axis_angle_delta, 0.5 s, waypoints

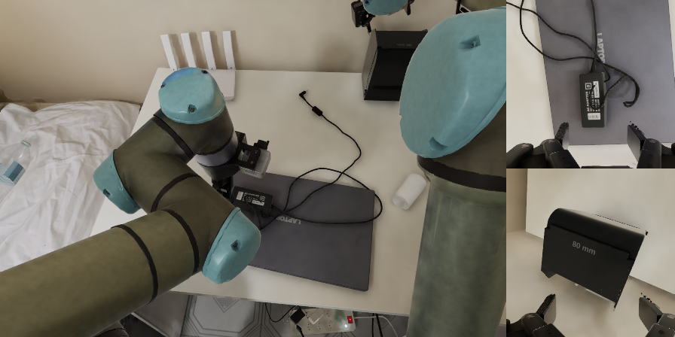R 781 -228 223, 31 -35 -88, -13 90 -41, 88. L 374 136 138, 19 -7 -98, -92 34 -21, 66. Camera -8 54 740, 57 6 -82, 2 -100 -6

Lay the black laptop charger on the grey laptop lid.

right position: -0.2 0.1 0.4; rotation: 0.89 0.01 -0.45 0.1
left position: -0.1 0.0 0.4; gripper: 6.6
